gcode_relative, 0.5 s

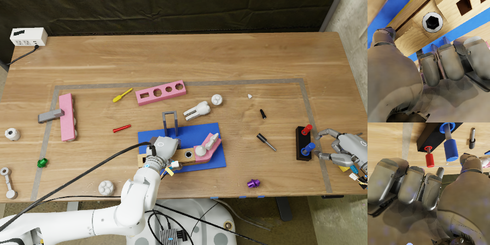R 426 -469 107, 27 52 -81, -94 34 -9, 37, tips -66 -141 228, -62 -188 229, -31 -146 129, -10 -149 126, 9 -156 117. L 430 2 52, 2 -16 -99, 100 6 1, 44, tips -54 138 219, -55 195 221, -20 149 122, 1 151 118, 20 157 110. Camera 107 0 1036, 42 -2 -91, -6 -100 0

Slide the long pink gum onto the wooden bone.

T1 G91 G1 X0.0 Y0.0 Z0.0 A0.0 B0.0 C0.0 S39.6
T2 G91 G1 X-0.4 Y-1.0 Z0.3 A-0.1 B0.0 C-0.1 S66.0
T2 M100 (thumb) -4.3 -9.6 0.6
T2 M100 (index) -3.4 8.4 0.1
